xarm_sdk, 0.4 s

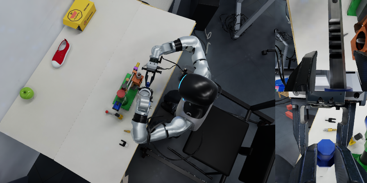R 237 2 211, -22 94 -26, 97 23 -1, 16. L 229 26 174, 10 -50 -86, 98 22 -2, 39. Camera 156 274 1159, 11 -21 -97, -88 -47 0
right.set_servo_cartesian([236.8, 1.7, 210.7, -178.0, -75.0, 101.4])
right.set_gripper_position(167)
left.set_servo_cartesian([229.3, 26.1, 174.3, -179.0, 30.5, 102.9])
left.set_gripper_position(415)

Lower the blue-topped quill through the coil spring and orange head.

right.set_servo_cartesian([241.2, -0.2, 232.8, -177.4, -74.4, 100.5])
right.set_gripper_position(0)
left.set_servo_cartesian([229.1, 47.6, 189.4, -166.2, 43.6, 111.0])
left.set_gripper_position(425)
